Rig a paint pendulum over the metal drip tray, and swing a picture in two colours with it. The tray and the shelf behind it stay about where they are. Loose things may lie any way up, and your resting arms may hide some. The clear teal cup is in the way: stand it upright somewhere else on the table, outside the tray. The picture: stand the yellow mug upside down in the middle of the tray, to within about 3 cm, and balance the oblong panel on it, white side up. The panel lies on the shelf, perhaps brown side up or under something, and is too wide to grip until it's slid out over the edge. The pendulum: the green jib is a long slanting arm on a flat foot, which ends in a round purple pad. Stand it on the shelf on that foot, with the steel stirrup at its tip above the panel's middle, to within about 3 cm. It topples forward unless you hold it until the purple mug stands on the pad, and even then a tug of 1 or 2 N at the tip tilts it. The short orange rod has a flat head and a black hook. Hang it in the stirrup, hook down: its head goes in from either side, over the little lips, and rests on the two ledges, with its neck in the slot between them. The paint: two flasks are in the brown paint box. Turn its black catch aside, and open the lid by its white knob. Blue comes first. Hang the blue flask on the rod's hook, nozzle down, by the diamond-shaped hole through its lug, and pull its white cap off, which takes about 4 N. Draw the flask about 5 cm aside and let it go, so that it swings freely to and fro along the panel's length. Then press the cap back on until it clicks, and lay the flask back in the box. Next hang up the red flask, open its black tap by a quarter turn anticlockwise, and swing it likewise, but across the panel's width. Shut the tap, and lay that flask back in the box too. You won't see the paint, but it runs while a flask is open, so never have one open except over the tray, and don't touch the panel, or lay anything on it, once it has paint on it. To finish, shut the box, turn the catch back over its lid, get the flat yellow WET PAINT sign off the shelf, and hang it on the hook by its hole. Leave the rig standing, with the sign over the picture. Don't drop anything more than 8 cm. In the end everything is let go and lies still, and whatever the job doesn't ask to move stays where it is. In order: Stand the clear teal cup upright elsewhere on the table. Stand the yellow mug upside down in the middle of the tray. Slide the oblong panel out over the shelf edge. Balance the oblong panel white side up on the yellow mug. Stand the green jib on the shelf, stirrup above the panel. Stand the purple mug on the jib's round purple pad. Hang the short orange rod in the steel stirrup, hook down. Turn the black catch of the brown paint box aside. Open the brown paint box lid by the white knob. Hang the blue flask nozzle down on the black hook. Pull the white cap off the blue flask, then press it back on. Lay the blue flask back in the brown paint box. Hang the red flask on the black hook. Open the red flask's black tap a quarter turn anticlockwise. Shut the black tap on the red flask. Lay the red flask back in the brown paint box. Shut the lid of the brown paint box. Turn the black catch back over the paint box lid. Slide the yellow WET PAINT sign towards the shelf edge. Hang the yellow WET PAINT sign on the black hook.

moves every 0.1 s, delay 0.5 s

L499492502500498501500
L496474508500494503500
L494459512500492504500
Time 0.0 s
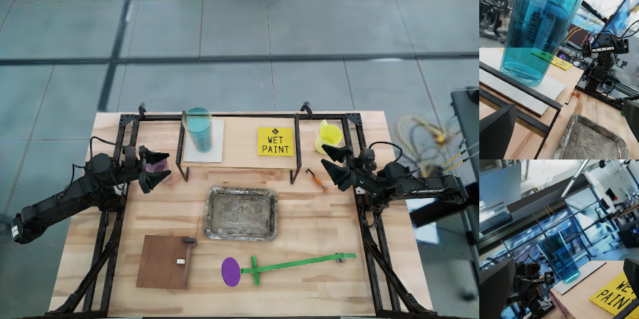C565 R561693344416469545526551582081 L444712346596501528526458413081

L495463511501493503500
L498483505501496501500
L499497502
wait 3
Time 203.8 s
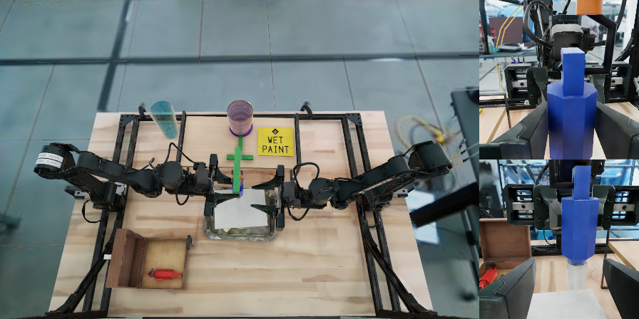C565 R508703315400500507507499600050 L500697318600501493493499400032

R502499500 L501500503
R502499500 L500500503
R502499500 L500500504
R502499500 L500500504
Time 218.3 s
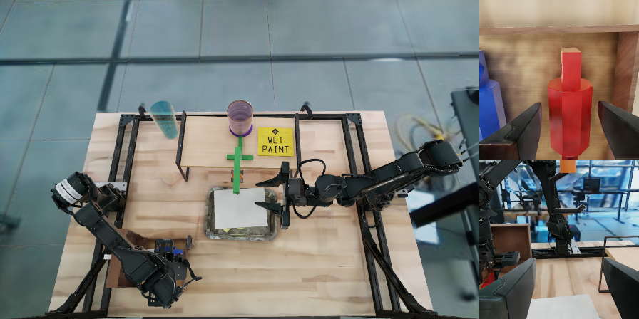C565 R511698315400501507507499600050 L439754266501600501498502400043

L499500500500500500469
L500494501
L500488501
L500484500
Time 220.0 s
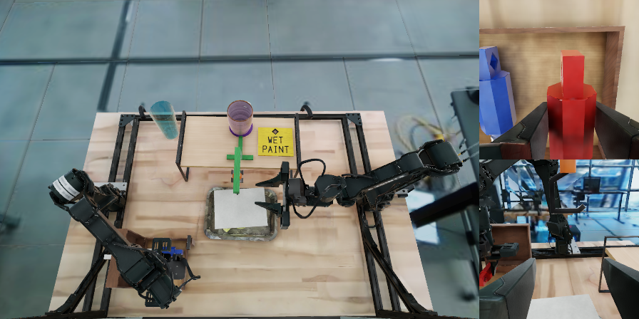C565 R511698315400501507507499600050 L439746266501600501498501400032

L548471523486491487490
L556461535485489482490
L560453548485488478490
L558448560488487475490
L550443568491487473490
L539442572495487472490
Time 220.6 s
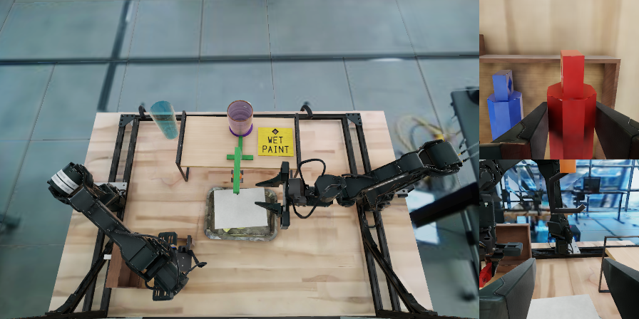C565 R511698315400501507507499600050 L448741269509599492504492400032

L527445571498488473490
L516453563501489478490
L508463549502491483490
L503477530502495490490
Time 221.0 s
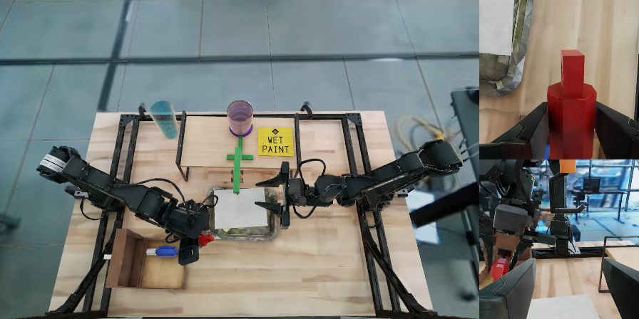C565 R511698315400501507507499600050 L472722290542588479514470406032

L500491512501498496490
L500498502
hold
hold
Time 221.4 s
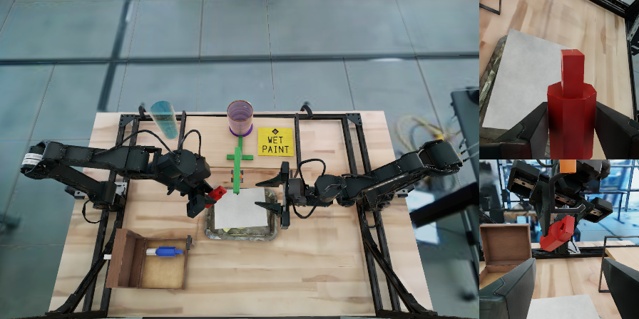C565 R511698315400501507507499600050 L482702316571569486518463409032

hold
hold
L501501501
L504500500501501497490
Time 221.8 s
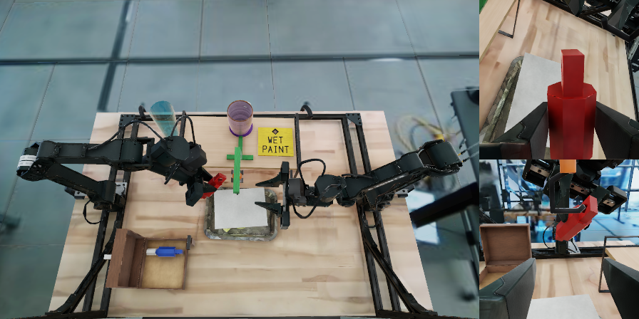C565 R511698315400501507507499600050 L482697321576564489518463409032

L509501501502501495490
L514502501503502493490
L517502502504502491490
L519502502506503490490
L520502502506503488490
L520501502507503487490
L519501502507503486490
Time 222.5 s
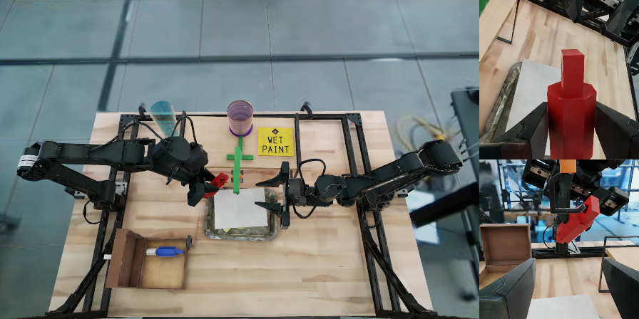C565 R511698315400501507507499600050 L485698321578561489516463408032

L518500502508502485490
L515500502508502485490
L512498502508502485490
L509498502508501486490
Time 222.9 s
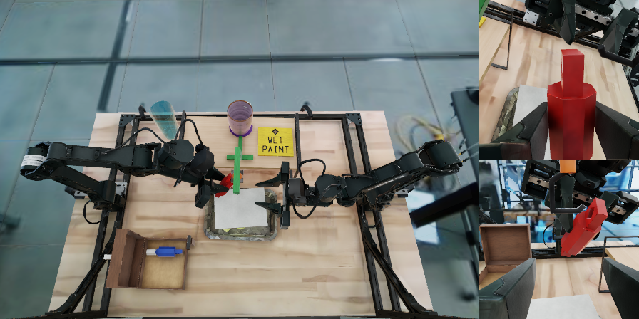C565 R511698315400501507507499600050 L492698322586549490507468405032

L507497502508501486490
L504498501508501487490
L502497501507500488490
L500496501507500488490
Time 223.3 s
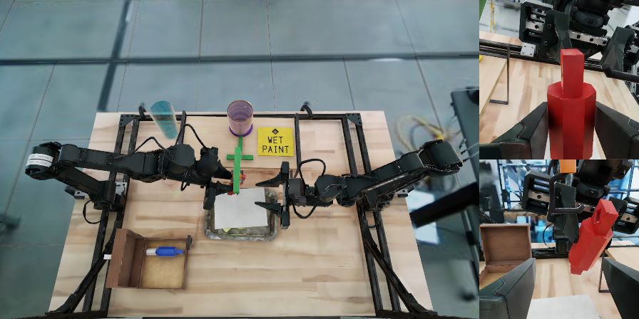C565 R511698315400501507507499600050 L499698323594532491498478402032

L498497501506500490490
L497498500504500492490
L498497501503500494490
L499499501502500497490
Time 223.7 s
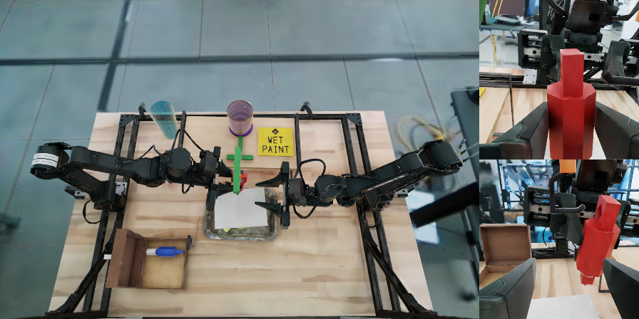C565 R511698315400501507507499600050 L502697323599514492493489401032

hold
hold
hold
hold
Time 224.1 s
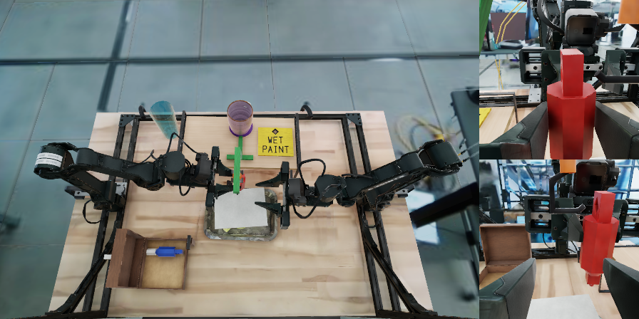C565 R511698315400501507507499600050 L501696324600502493493497400032

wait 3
L499501496
L498500493
L498500492
L498500493
L499500496
L500500496
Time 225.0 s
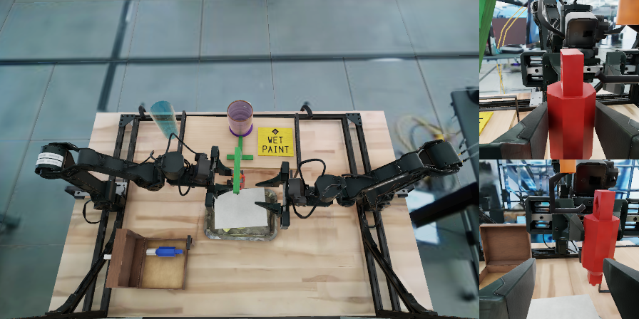C565 R511698315400501507507499600050 L501696324600500493493499400032

L500499495
L499500495
L499501495
L500501496
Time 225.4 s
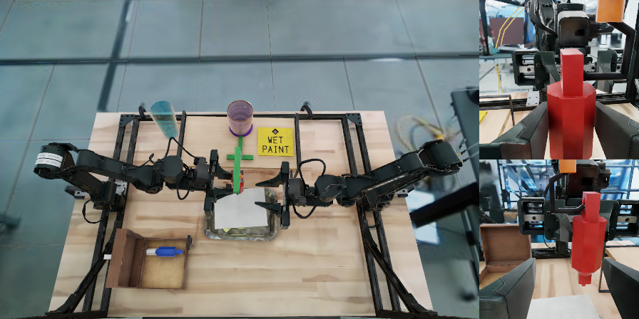C565 R511698315400501507507499600050 L500696321600500492492499400032

L500501495
L500501496
L500501497
L500501496
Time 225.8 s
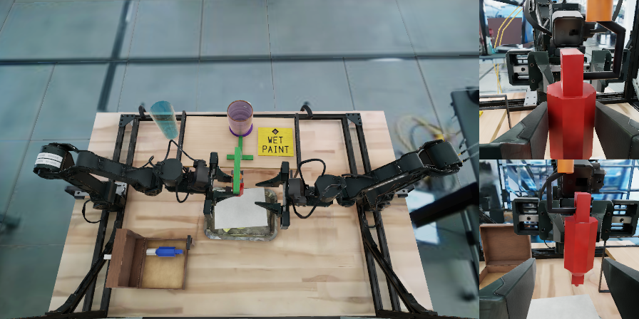C565 R511698315400501507507499600050 L500696319600500492492499400032

L500501495
L500500496
L500501498
L500503498
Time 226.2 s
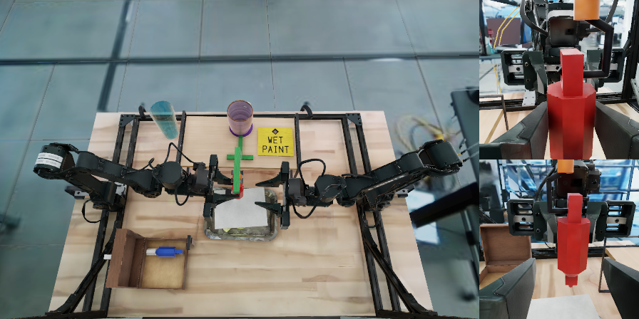C565 R511698315400501507507499600050 L500697317600500492492499400032

L500504498
L500503499
hold
hold
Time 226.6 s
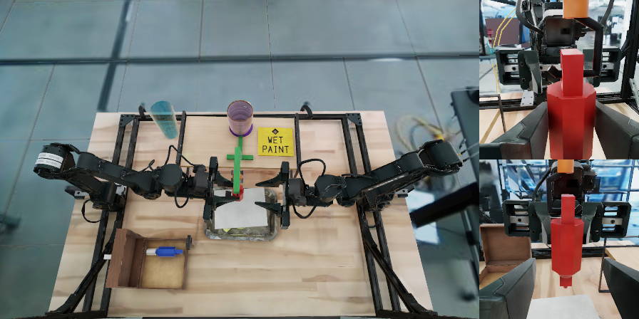C565 R511698315400501507507499600050 L500697316600500492492499400032

hold
hold
L500500500500500500515
L500500500500500500515
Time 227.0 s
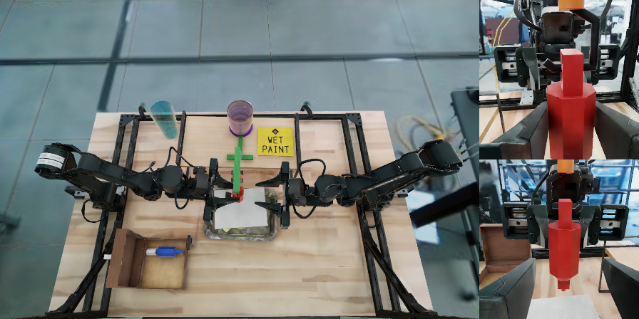C565 R511698315400501507507499600050 L500698315600500492492499400032

L500500500500500500513
hold
hold
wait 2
L494499500
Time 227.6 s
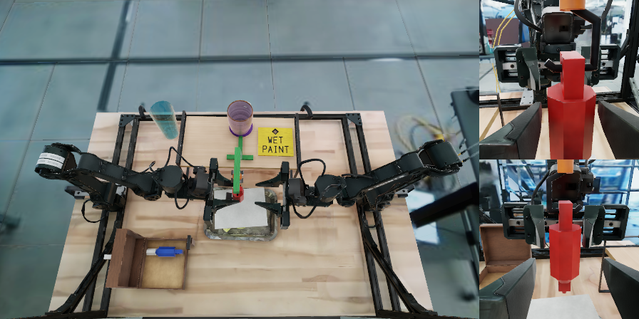C565 R511698315400501507507499600050 L500698315600500492492499400044

L488500501
L485502502
L487502502
L489503501500500504500
L490505501500500507500
L490506500500500508500
